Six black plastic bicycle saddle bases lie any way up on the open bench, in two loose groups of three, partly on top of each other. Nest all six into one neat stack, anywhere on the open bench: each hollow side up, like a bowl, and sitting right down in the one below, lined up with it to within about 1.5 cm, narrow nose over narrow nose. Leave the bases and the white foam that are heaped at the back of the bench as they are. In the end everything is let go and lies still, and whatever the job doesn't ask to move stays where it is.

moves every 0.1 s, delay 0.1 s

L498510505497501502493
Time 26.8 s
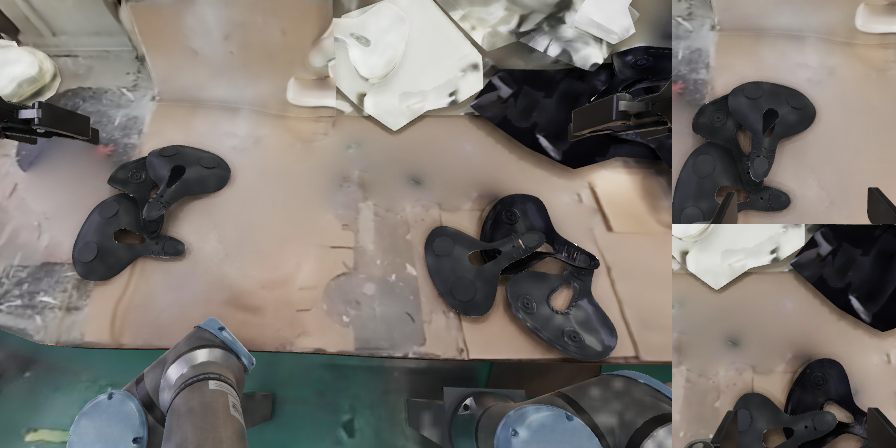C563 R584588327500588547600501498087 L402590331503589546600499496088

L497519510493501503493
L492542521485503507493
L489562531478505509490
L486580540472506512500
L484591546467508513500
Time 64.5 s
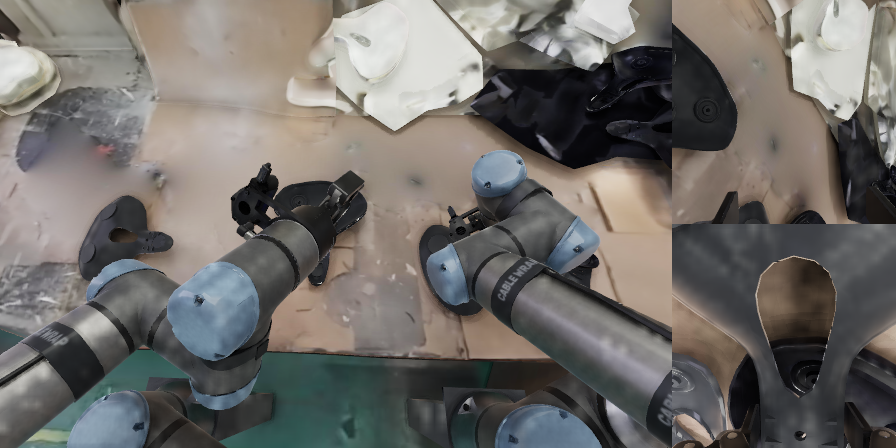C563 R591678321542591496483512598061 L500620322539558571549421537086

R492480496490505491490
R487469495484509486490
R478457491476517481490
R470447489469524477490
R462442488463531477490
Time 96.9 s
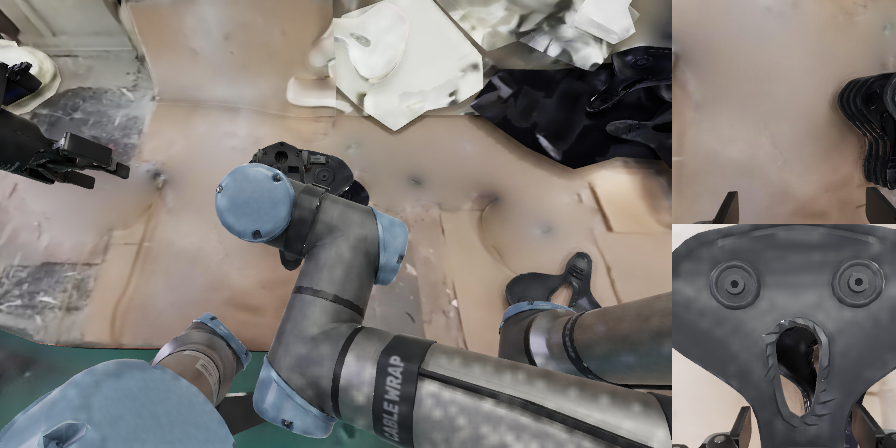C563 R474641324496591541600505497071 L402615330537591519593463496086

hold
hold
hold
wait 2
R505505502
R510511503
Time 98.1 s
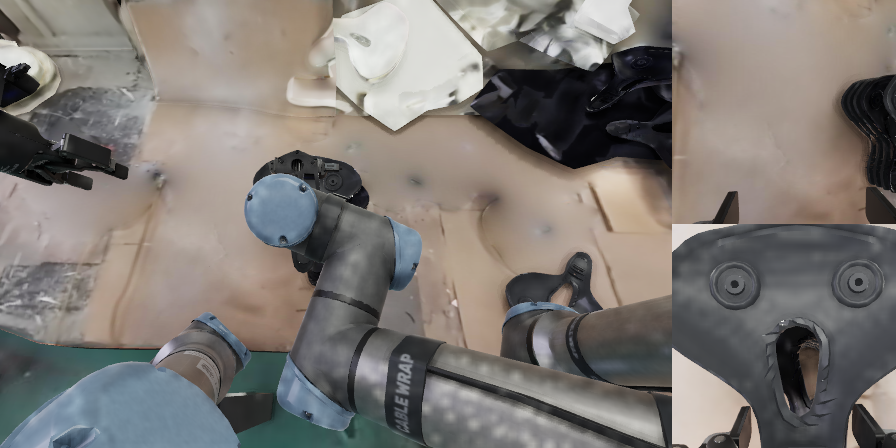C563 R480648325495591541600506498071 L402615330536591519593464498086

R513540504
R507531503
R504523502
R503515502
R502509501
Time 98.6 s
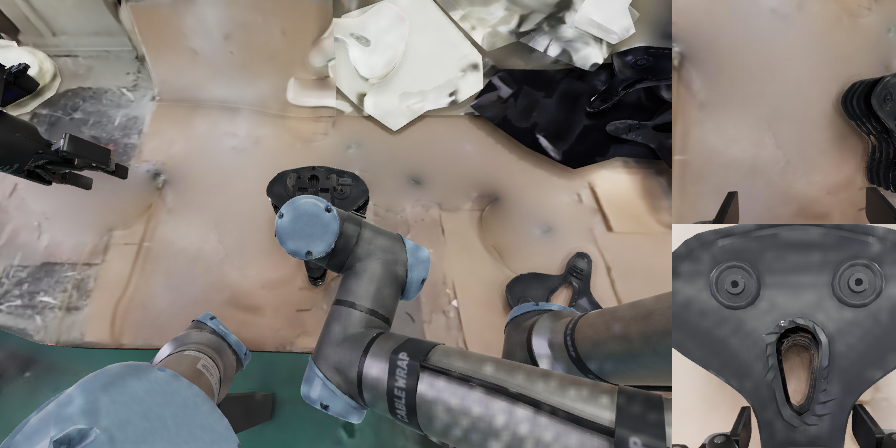C563 R484659326494591541600507499071 L402615330536591519593464498086

R502506501
R501503501
R501502500
R501502500
hold
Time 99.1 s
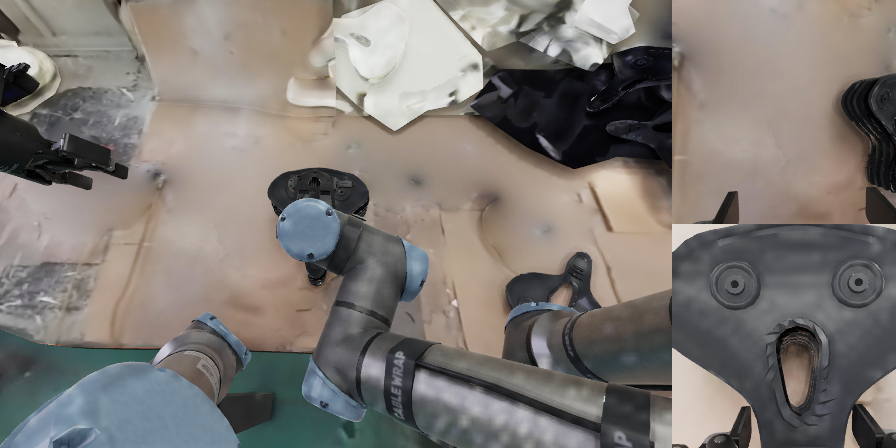C563 R484661326495591541600506499071 L402615330536591519593464497086

hold
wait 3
R500499500500500500515
R500499500500500500515
R500499500500500500515
R500499500500500500515
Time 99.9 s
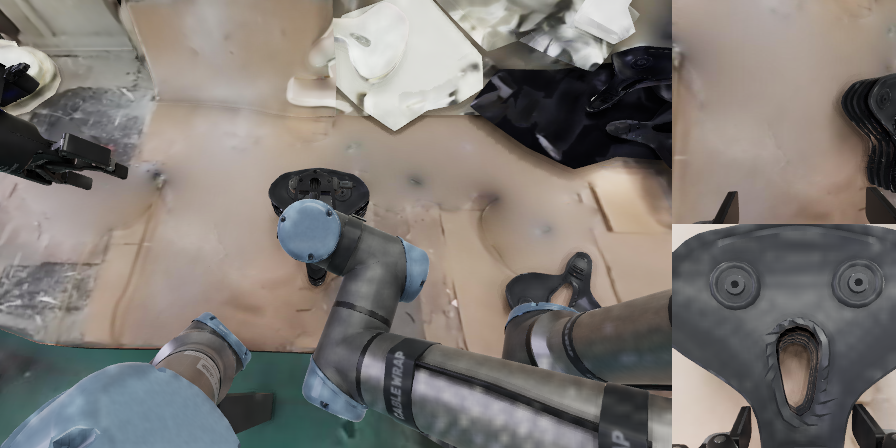C563 R484661326495591542600506499071 L402615330536591519593464497086

R500492497500500500515
R501485494
R506470487499498500500
R511458482499496499500
R531459481497486496500
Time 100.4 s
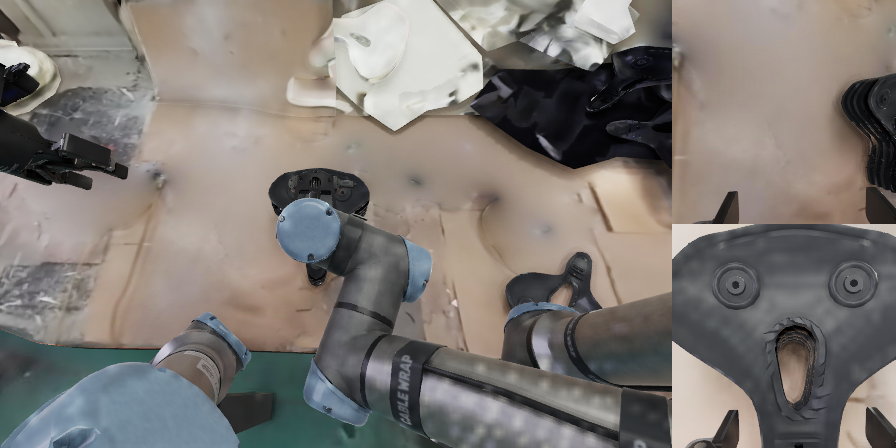C563 R485658325495591541600506499086 L402615330536591519593464497086

R550464481495477493500
R574476485493466490500
R592488489491458487500
R604496491491452487500
R610501492490449487500
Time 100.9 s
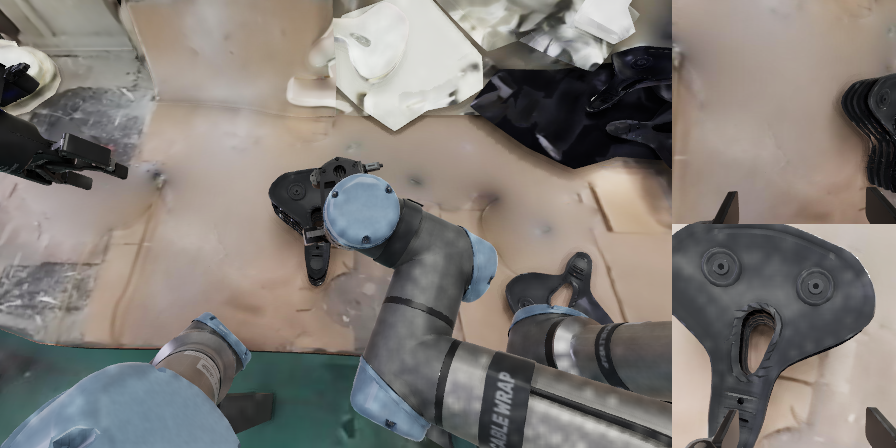C563 R501648320493594534597498524086 L402615330536591519593464498086

R613503492491446489500
R614504492491445490500
R615504492491444492500
R617504492491443493500
R620504492491441495500
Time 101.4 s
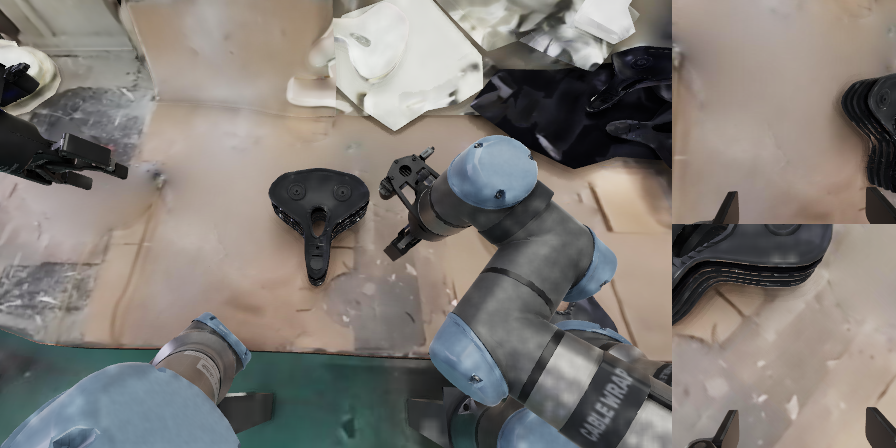C563 R533649318490597520571493570086 L402615330536591519593464498086

R624504492491439496500
R628503492492437498500
R633504492491434500500
R639504491491432502500
R644504491491429504500
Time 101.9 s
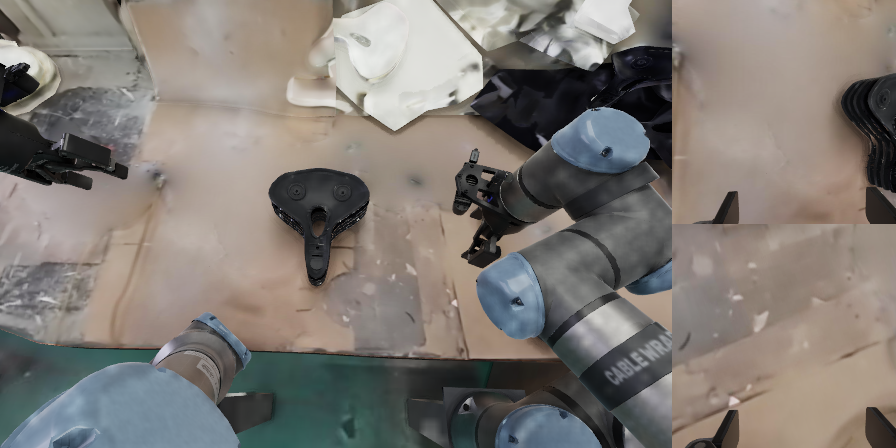C563 R561650316488599507530497595086 L402615330536591519593464498086

R650504490491427507500
R655504489491425509500
R661505489491423512500
R665505488491421514500
R657513486492425516500
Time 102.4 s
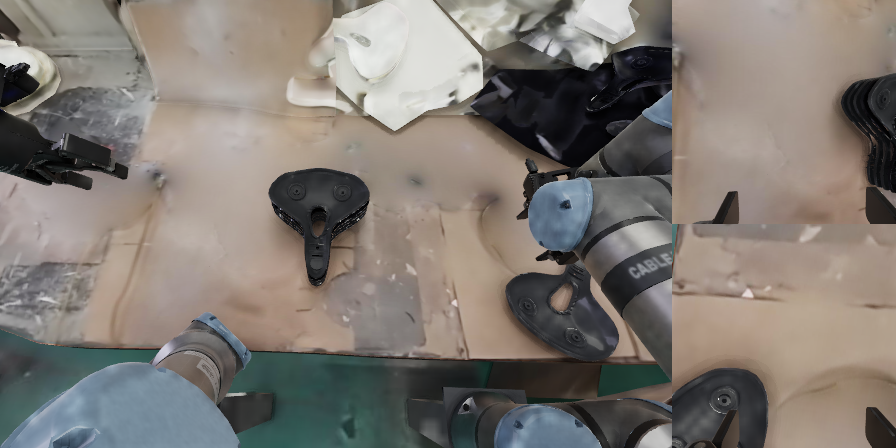C563 R590651316487599494481504598086 L402615330536591519593464498086

R648520484493429516500
R624527482494440515500
R598532481495452513500
R572529484496465511500
R546522487498477508500
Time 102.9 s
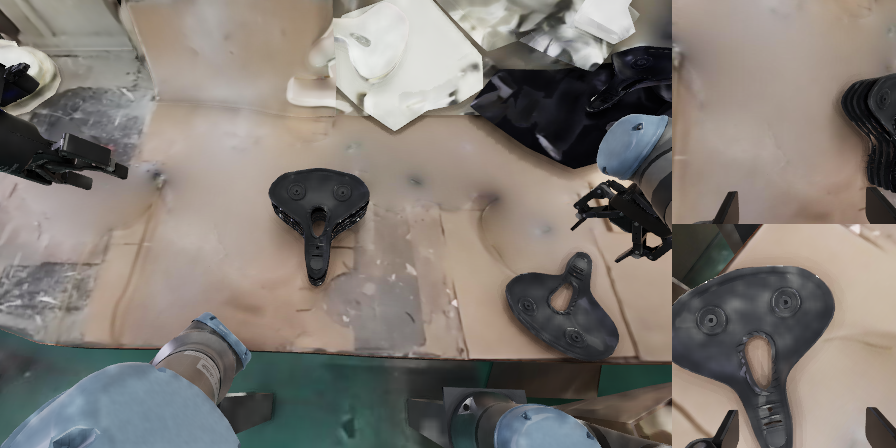C563 R621655313484597479434505575086 L402615330536591519593464498086

R525513492499487505500
R513507496500494502500
R506503499
R503502500
R502501501
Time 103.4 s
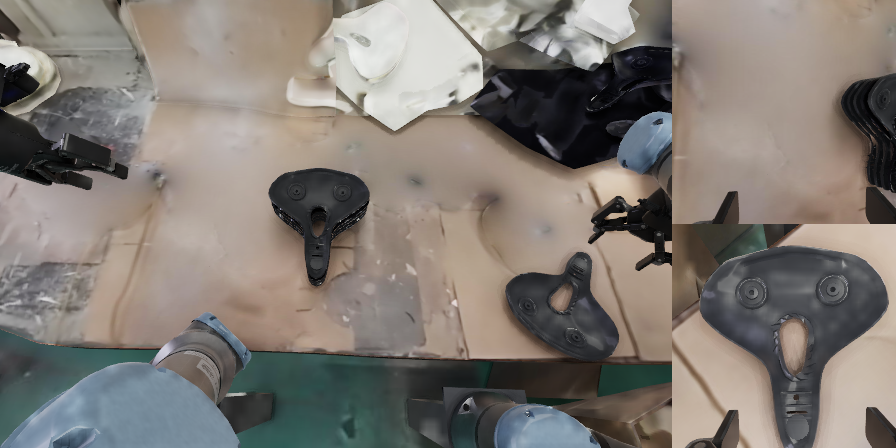C563 R630659310482595476423502564086 L402615330536591519593464498086

hold
hold
hold
hold
R497507498
R496514497
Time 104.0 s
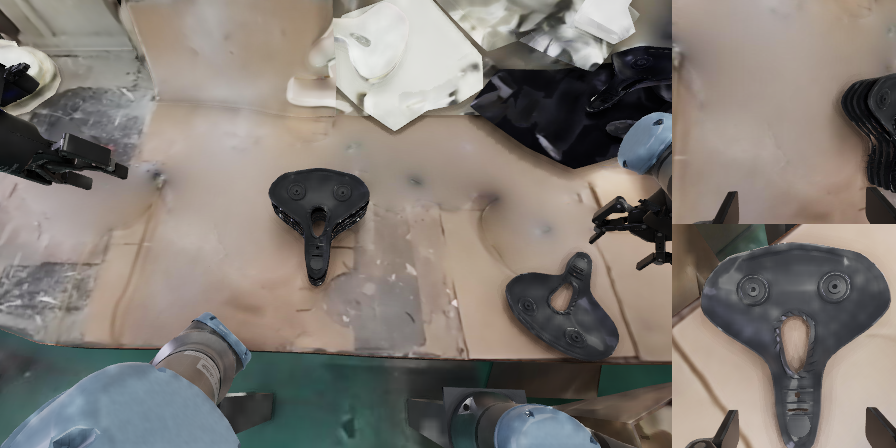C563 R630660310483595476423502564086 L402615330536591519593464498086

R493533492500500501500
R490549489
R488558487500499502500
R488561486
R489554486
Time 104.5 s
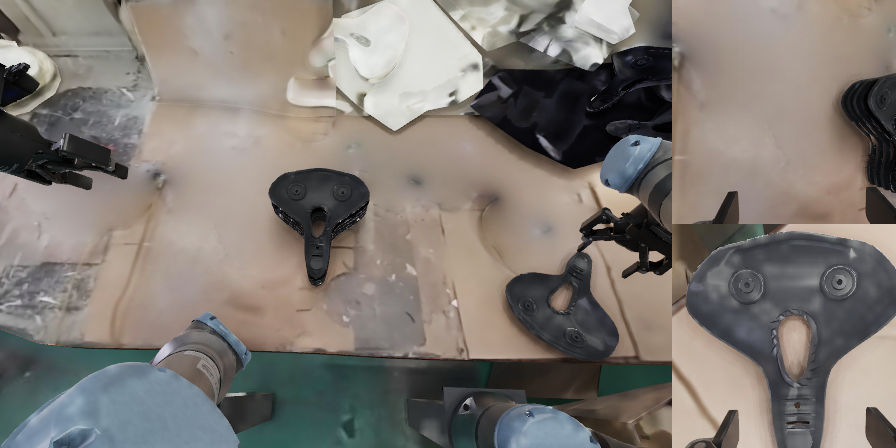C563 R629669308482595476423502564086 L402615330536591519593464498086

R490546488
R492534490
R494525492
R496516495
R497510496
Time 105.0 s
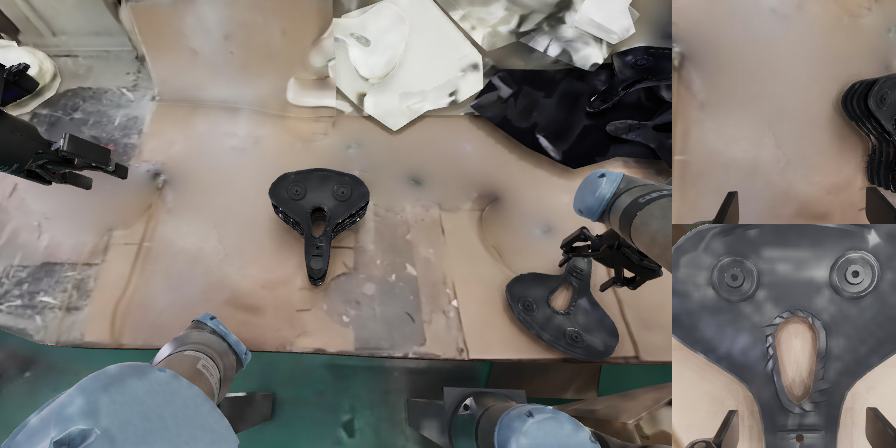C563 R626682305482595476423501563086 L402615330536591519593464498086

R498505497
R498503498
R498502498
R499501499
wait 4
R500500499500500501460
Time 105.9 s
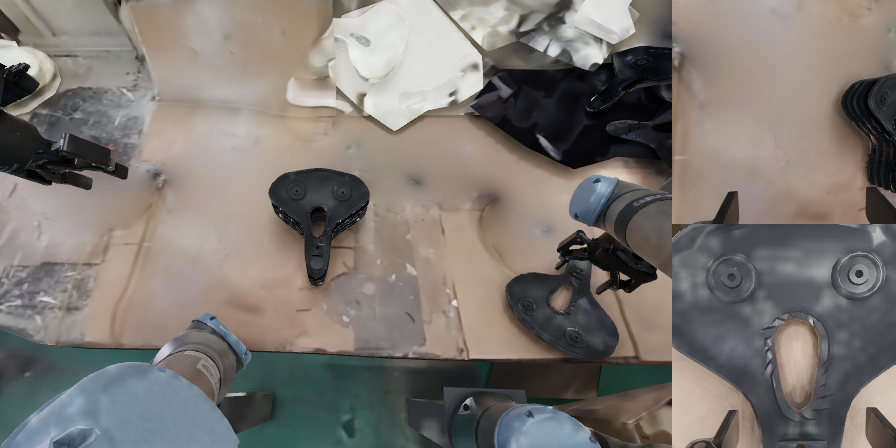C563 R626684305481595476423501563086 L402615330536591519593464498086

R500500499500500501460
R500500500500500501460
hold
R500500501500500500460
R500500501500500500460
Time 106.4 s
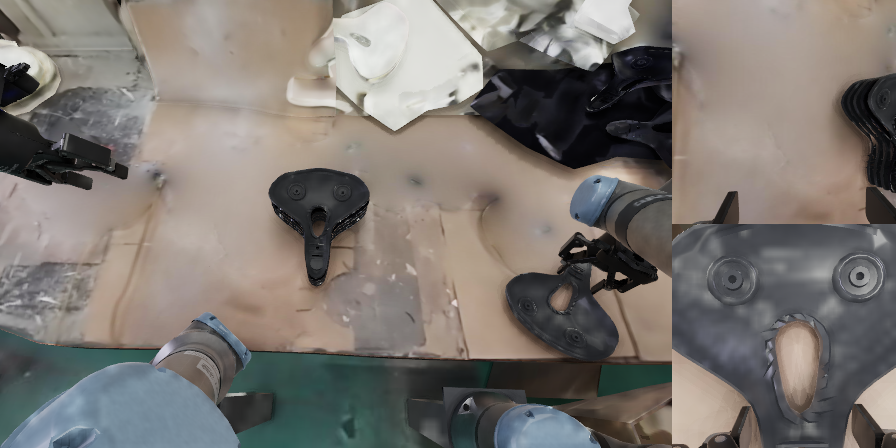C563 R625684304480595476423500563071 L402615330536591519593464498086

R500495501500500500460
R500489501500500500460
R500472501
R499456501500501499490
R487444502501508497490
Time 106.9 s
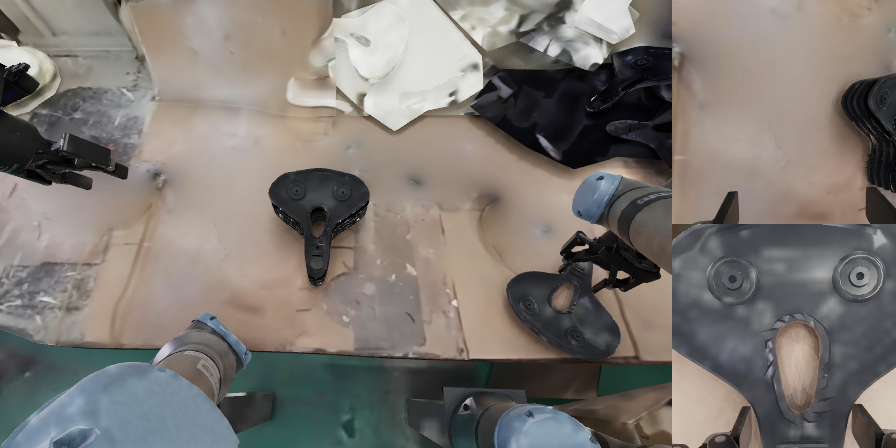C563 R625682305480595476423500563071 L402615330536591519593464498086

R474437504501515496490
R449441507502528493490
R428447509503539491490
R411455511503548490490
R400461511504553490490
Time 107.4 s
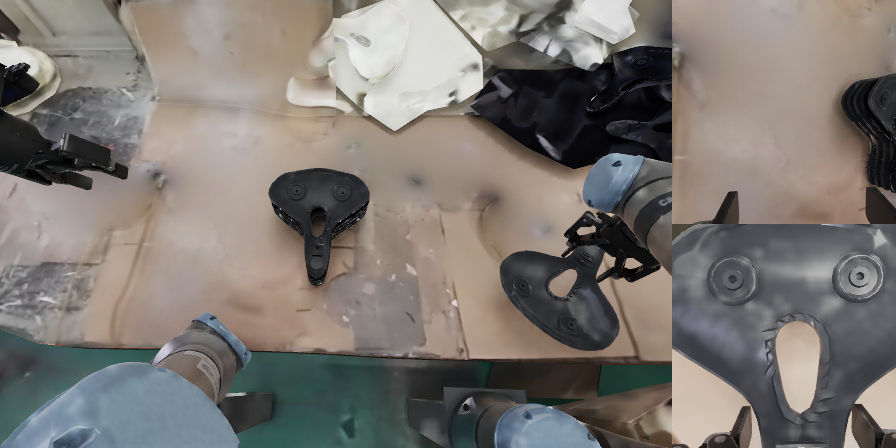C563 R615665307481596481437503578071 L402615330536591519593464498086

R395464511504557491490
R392465512504559492490
R389465512505561494490
R385464513505563495490
R381463514506565497490
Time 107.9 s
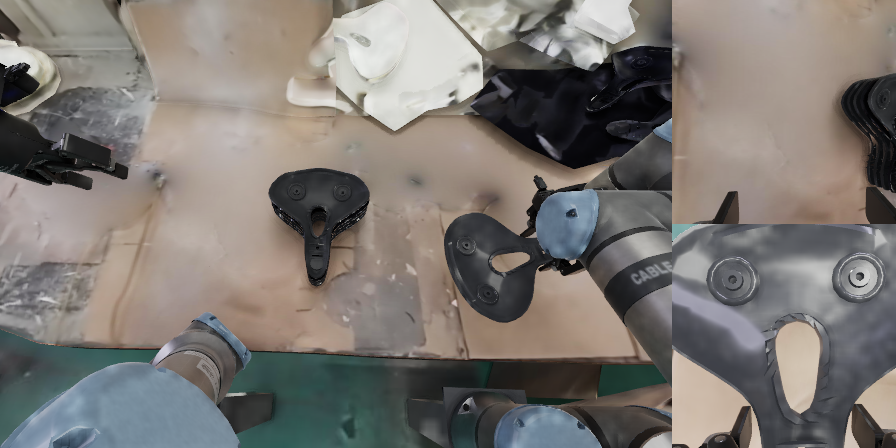C563 R587654311484598494485504599071 L402615330536591519593464498086

R377462514506568498490
R371461515507571500490
R366461515508574502490
R359463515509577505490
R353466516510581507490
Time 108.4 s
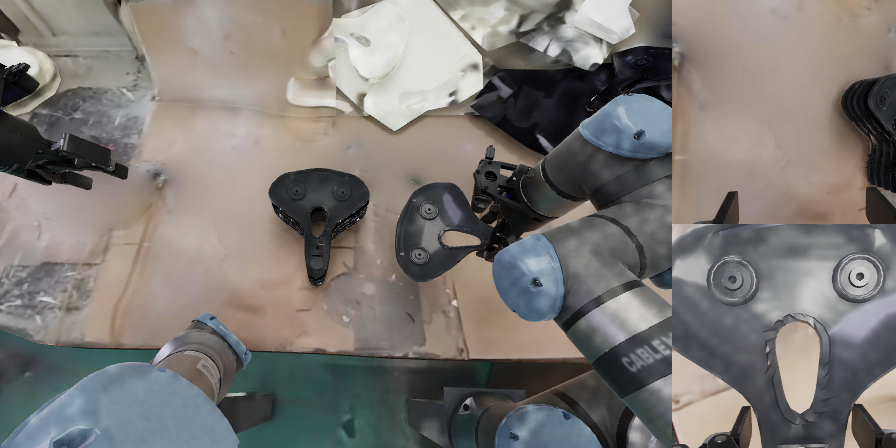C563 R561646315487599505535499594071 L402615330536591519593464498086

R346470516511584510490
R339472517512587513490
R334476516513589516490
R330479516514590519490
R342482513514583519490
